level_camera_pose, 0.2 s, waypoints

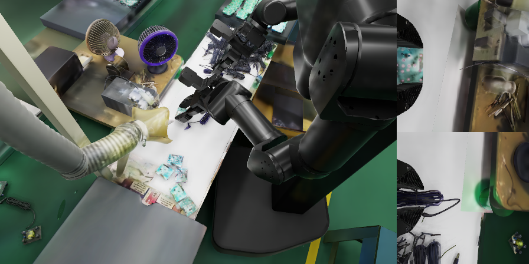R 68 787 800, -47 87 18, 35 0 94, 26. L -69 812 602, -62 77 15, 24 0 97, 52. Camera 849, 0 85 53, 100 0 0
R517697450453587518535500594026 L483703400438577515524500597052

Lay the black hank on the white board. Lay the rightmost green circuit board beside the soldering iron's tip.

R512697444453587517535500594011 L481707402438577515524500597068
